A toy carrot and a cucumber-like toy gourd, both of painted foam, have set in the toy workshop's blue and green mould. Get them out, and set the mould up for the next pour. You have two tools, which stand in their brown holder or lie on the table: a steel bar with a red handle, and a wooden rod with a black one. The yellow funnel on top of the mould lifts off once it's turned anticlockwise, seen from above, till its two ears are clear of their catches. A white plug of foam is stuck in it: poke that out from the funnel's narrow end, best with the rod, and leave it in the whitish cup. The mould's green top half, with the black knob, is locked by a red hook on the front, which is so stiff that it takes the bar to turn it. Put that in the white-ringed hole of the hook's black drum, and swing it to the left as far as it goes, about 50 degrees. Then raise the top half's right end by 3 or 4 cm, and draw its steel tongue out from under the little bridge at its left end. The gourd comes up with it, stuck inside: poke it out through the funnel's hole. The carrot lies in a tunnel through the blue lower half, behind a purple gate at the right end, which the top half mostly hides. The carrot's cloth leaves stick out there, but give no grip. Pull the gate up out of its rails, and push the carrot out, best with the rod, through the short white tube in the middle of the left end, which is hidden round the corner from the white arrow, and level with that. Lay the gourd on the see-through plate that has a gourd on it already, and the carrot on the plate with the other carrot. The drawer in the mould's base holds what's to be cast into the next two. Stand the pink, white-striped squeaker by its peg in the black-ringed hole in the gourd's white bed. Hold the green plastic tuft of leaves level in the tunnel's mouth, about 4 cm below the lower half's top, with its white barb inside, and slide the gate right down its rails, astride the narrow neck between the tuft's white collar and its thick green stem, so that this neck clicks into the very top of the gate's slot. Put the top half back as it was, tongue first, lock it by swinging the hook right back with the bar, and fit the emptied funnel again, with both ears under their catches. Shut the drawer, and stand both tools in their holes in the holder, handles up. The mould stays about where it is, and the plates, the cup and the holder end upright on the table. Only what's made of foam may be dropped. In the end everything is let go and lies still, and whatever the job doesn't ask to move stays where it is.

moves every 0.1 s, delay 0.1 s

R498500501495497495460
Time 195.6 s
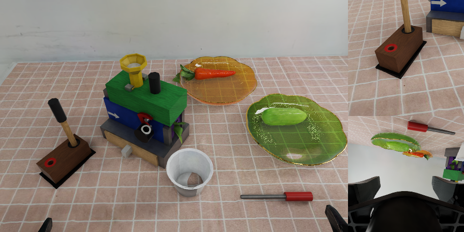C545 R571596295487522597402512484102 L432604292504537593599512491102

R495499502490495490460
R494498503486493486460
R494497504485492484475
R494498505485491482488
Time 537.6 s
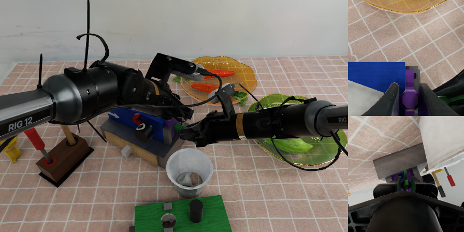C545 R502616349417546531451465420016 L497602355534576555586499449015

R499499499500499500518 L500501499500499500522
R499499499500499500518 L500501499500499500522
R500500500500499500513 L500501499499499500516
R501502502 L500497500
R502503503 L500495500
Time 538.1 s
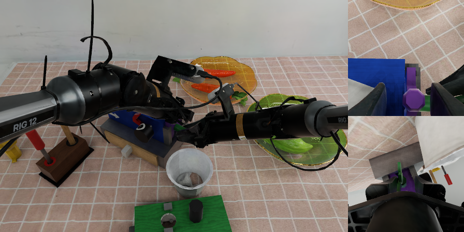C545 R501615348415544529453463420033 L497604355533577554587498450035

R503503503 L500494500
R503504503 L500494500
R514497499 L498481496
R525491495 L495468492
R533484492 L492457489
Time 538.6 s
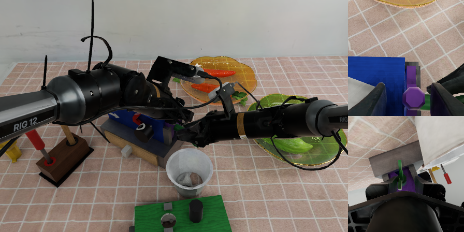C545 R502614348415543529454464419033 L497603354532578553587498450035

R536482489499501497500 L491449489503500498500
R533479487498501497519 L482452490506500497500
R531476486498501497519 L472457489508500496500
R526482476500502498508 L465467490509500496500
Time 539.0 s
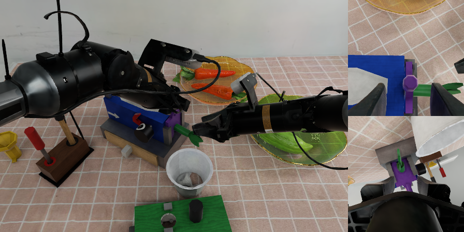C545 R512604344415543530454464419047 L494591350533577554586498449035

R522490467501502498500 L463475491510499495500
R517498468 L470480495509499495500
R508497469505503499500 L470480496510499495500
R502492468508504500500 L469478495511499494500
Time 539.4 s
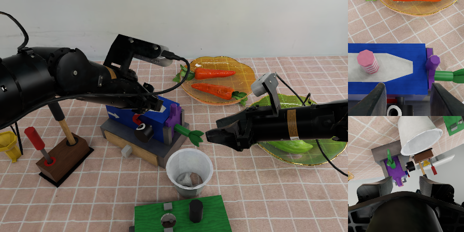C545 R518598334414542531454465418051 L483586347536572559586499449036

R500493472508505500500 L471479496510499495500
R496493472509506499500 L470478496510499495500
R494494471510507499500 L468479495511499495500
R494496474510507498500 L471480495510499495500
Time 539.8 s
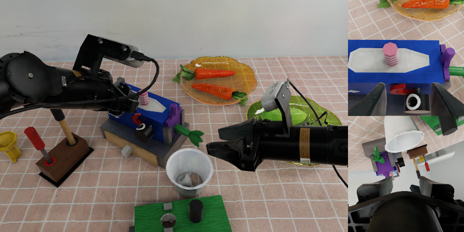C545 R516593322414535537452472417051 L474583345539566564586499449036

R497501471509509497500 L470480494511499495500
R500505467508510496500 L468479493510499495500
R502508471506509495500 L471481493509499496500
R504518473503508492500 L472482492509500496500
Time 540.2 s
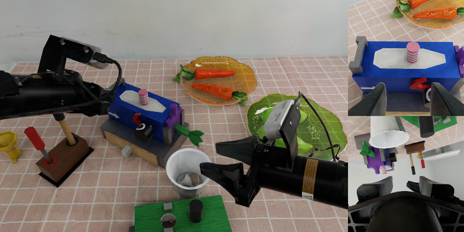C545 R513590311417529547447482417051 L463579343541558570586499450036

R505528472501508489500 L471482490509501495500
R506531476499507489500 L474484490509501496500
R508533479497505487500 L486486492507501497500
R508531483496503488500 L496489494504501498500
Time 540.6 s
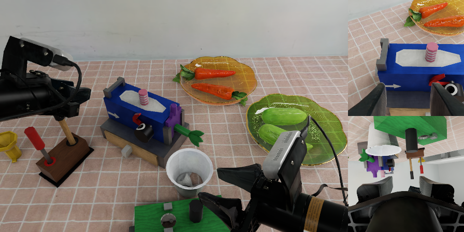C545 R513596301422533553441489420051 L453576342542551575587501451036

R507530483496501488500 L500491496502501498500
R506527485496500489500 L501492496
R506523487496500491500 L501491497
R505518491497500493500 L500491497
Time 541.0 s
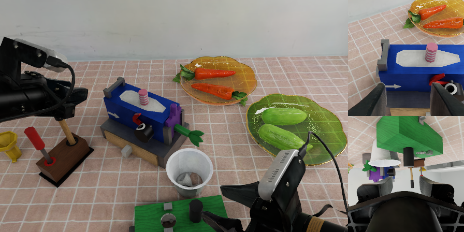C545 R514602297427541554438493422051 L453576341543551575586500450036

R503517494497500494500 L500491497
R500516496497499494500 L500491497
R499518496497499494500 L500491497
R498519497497499494500 L500491498
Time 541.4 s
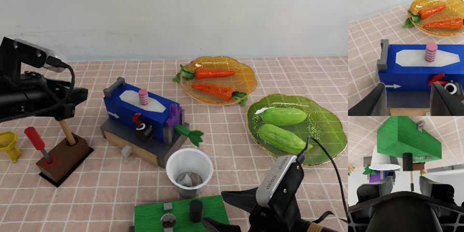C545 R514604296428544554438494422051 L453576341543551575586500450036

R497517497497499495500 L500491498
R497515498497499496500 L501493498
R497512498498499497500 L501493498
R498509498499499497500 L501493498
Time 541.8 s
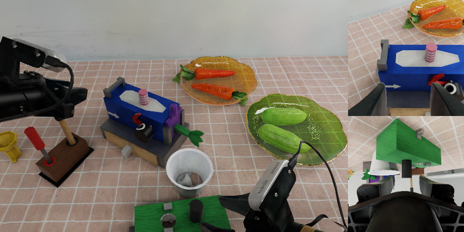C545 R513608295429547553438495422051 L453575341544550575586500450036

R499507498499499497500 L501493498
R500507498498499497500 L501493499
R500507498498499497500 L501494499
R500507497498499497500 L501494498
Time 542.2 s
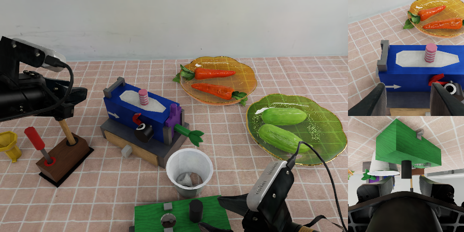C545 R513608296430547553438495422051 L453575341543550575586500450036

R500507497498499497500 L501494498
R500507498498499497500 L501494499
R500507498498499497500 L500494499
R500507497498499497500 L501494499
R500507497498499497500 L501494499
R500507498498499497500 L501494499
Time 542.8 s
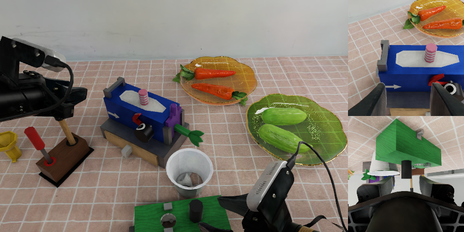C545 R513608296430547554437495422051 L453575341543550575586500450036

R500507498498499497500 L501494499
R494511502498499497500 L501494499
R489515506498499497500 L500494499
R490513505 L500496499
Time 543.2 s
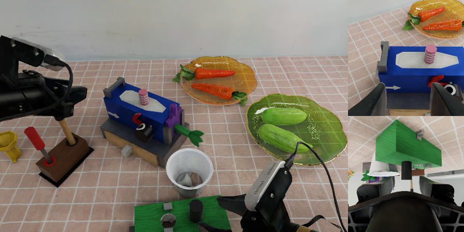C545 R512609296430548553437495422051 L453575341544549575586500450036

R489511505 L500497499
R489511505 L500498500
R489511505
R493509502
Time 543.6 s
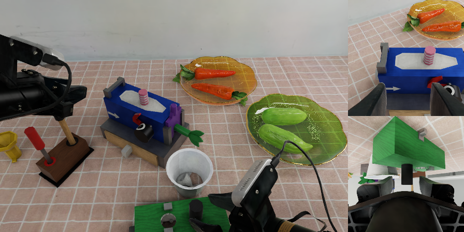C545 R509612299431548554437496422051 L453574340544549575586500450036

R494509501
R494509501
R493510502
R492510502
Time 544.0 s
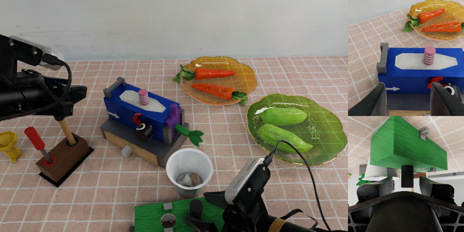C545 R507613300431548554437496423051 L453574340544549575586500450036

R492510502
R494508500
R497507499
R498506498
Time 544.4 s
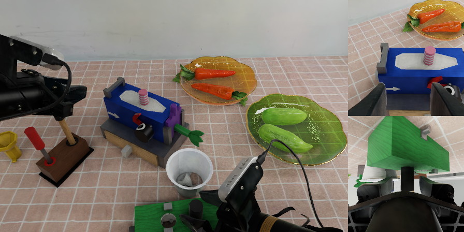C545 R505614302431548554437496422051 L453574340544549575586500450036

R499506498
R499506497
R498506497
R498506497
R499506497
R499506497
R499506497
R499506497
R499506497
R499506497
R499506498
R500505498
R500504498
R500503498
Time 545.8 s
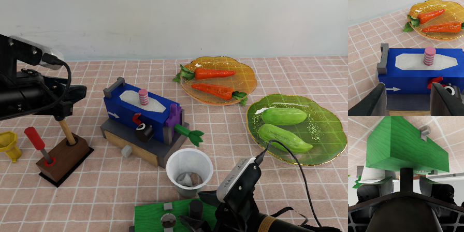C545 R505615301431548553437496422051 L453574340544549575586500450036

R500503498
R500503499
R500503499
R500503499
R500502499
R500502499
R500502499
R500502499
R501502499
R501502499
hold
R500501499500499500460
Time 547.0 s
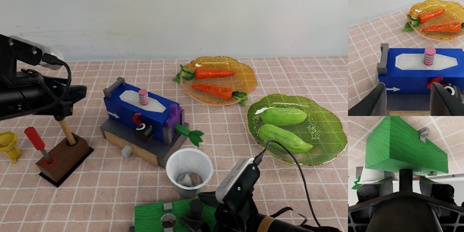C545 R505615301431549552438496422051 L453574340544549575586500450036

R500501499500499500460
R500501499500500500464
R501501500500500500477
R501501500500500500477
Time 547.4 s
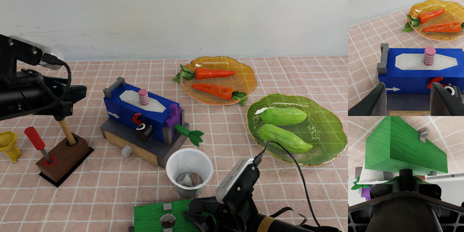C545 R505615301430549552438495422024 L453574340544549575586500450036

R501501500500500500477
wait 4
R501499499
R501496499
R501494498
R501493498
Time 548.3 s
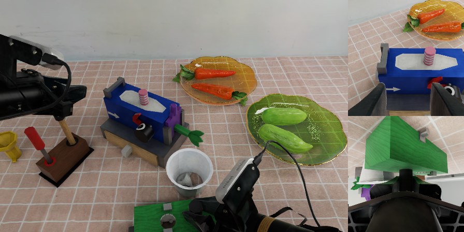C545 R505615301430549552438495422024 L453574340544549575586500450036

R500493499
R500493500
R499493501
R499493501
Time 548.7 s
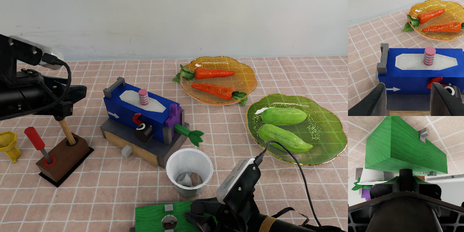C545 R505615300431551551438495422024 L453574340544549575586500450036

R499493501
R499493501
R499493501
R499493501
R499493501
R498494502
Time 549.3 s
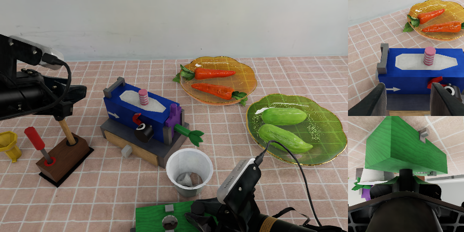C545 R506615300431551551438495421024 L453574340544549575586500450036

R498494502
R498494502
R498494502
R498494502
R498494502
R498494502
R498494502
R498495502
R498495502
R498495502
R498495502
R498495502
R498495502
R498495502
R498496502
R498496502
R498496501
R498496501
R498496502
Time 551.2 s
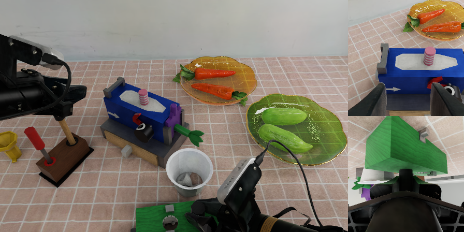C545 R506615300431551551438496421024 L453574340544549575586500450036

R498496502
R498497502
R498497502
R498497502
R498496501
R498497501
R498497501
R498496502
R498497502
R498497502
R498497502
R498496502
R498496501
R498497501
R498497502
R498496502
R498496502
R498497501
R498497501
R498497501
R498496502
R498497502
R498497502
R498496502
R498497501
R498497501
R498489500
R498481499
R498476498
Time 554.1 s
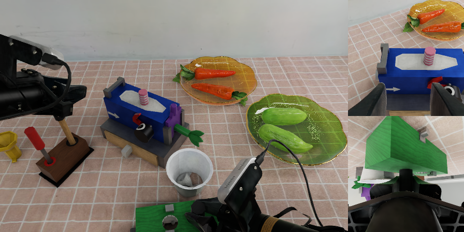C545 R506613300431551551438496421024 L453574340544549575586500450036

R498476498
R499470498
R500464498
R500459497
